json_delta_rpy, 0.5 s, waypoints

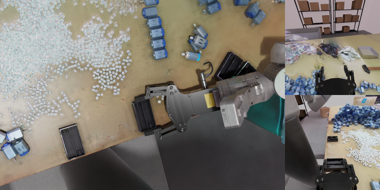R 191 -94 20, 1 93 -36, 100 -1 0, 58. L 570 232 254, 96 -13 -26, -14 -99 -1, 70. Camera 346 94 694, -16 -26 -95, -27 -91 30

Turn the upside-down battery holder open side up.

{"right": {"position": {"x": -1.1, "y": -0.1, "z": -0.9}, "rotation": {"roll": 0.2, "pitch": 0.3, "yaw": -0.2}, "grip": 0.71}}
